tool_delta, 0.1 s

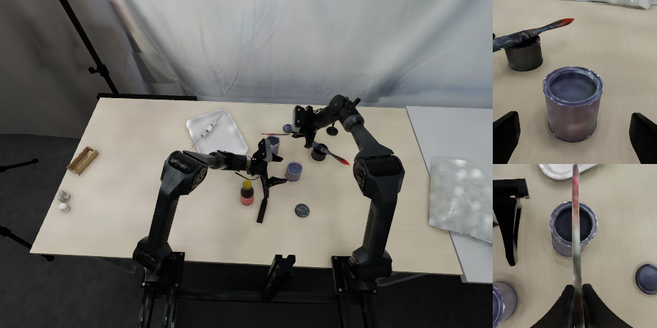R 185 794 608, -48 86 17, 12 -13 99, 6. L 131 873 499, 94 33 8, 9 -1 -100, 87. Camera 931, 0 86 52, 100 0 0

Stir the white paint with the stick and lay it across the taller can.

R501498526503514511494 L500500500500500500501
